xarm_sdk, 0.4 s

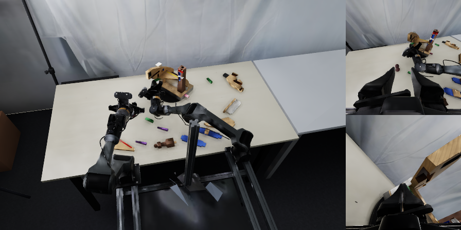R 535 79 111, 99 -8 6, -9 -51 86, 0. L 245 226 264, 84 -22 -50, -27 -96 -2, 37. Camera -560 166 1146, 62 -12 -78, -18 -98 0
right.set_servo_cartesian([534.8, 79.5, 111.4, 86.0, -30.9, 87.3])
right.set_gripper_position(0)
left.set_servo_cartesian([245.1, 226.1, 263.9, -177.4, -59.7, -17.9])
left.set_gripper_position(321)

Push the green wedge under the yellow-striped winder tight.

right.set_servo_cartesian([525.0, 90.6, 111.4, 86.1, -30.4, 87.7])
left.set_servo_cartesian([244.3, 226.4, 258.7, -178.1, -58.6, -16.9])
left.set_gripper_position(320)
